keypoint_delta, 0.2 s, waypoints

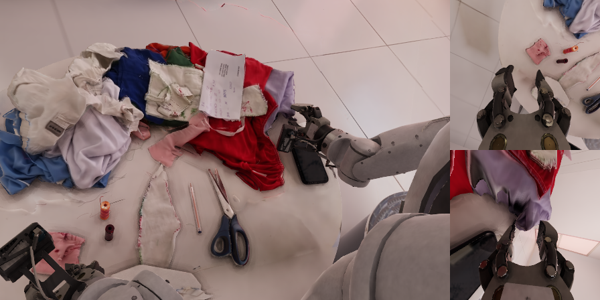R 427 768 657, -42 43 80, -6 -89 45, 49. L -75 655 142, -45 82 34, 61 0 80, 41. Camera 822, 24 81 53, 96 -28 0

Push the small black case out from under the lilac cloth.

R512490499495518485487490501 L500500500503500504497500496
